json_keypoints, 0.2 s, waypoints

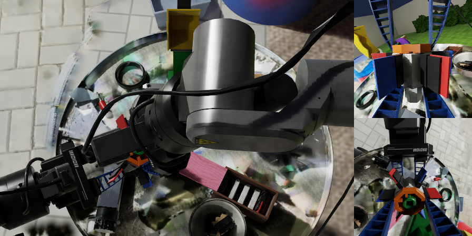R 345 101 180, 8 40 -91, 88 40 25, 56. L 349 134 114, 44 -89 -9, -88 -40 -26, 30. Camera 126 34 797, 41 1 -91, 3 -100 0
{"right": {"points": [335.0, 53.2, 290.0, 311.6, 86.1, 170.9, 378.3, 116.0, 190.0]}, "left": {"points": [296.2, 241.4, 125.3, 327.1, 124.2, 107.4, 370.9, 144.4, 120.4]}}

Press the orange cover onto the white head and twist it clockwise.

{"right": {"points": [335.1, 53.2, 289.8, 329.6, 94.3, 175.8, 360.5, 108.1, 184.7]}, "left": {"points": [296.3, 241.5, 125.2, 340.3, 130.3, 111.2, 357.9, 138.4, 116.4]}}
